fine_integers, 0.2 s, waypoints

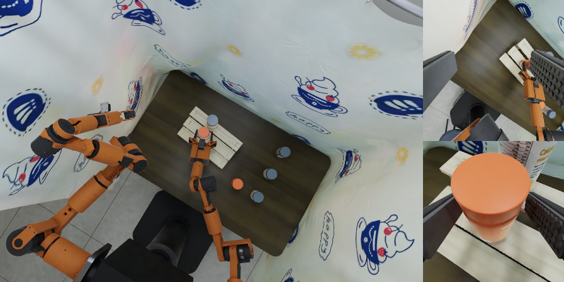R 593 129 150, 70 29 -65, 38 -93 -1, 65. L 460 371 533, 31 2 -95, 63 -76 18, 73. Camera 457 7 1520, 9 5 -100, 51 -86 0
59279,12901,15014,-26564,-5192,-12298,6522,45951,37117,53263,28294,10592,4588,7260

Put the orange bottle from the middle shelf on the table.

59364,12933,15055,-26550,-5206,-12304,3817,45951,37117,53263,28294,10601,4609,7260
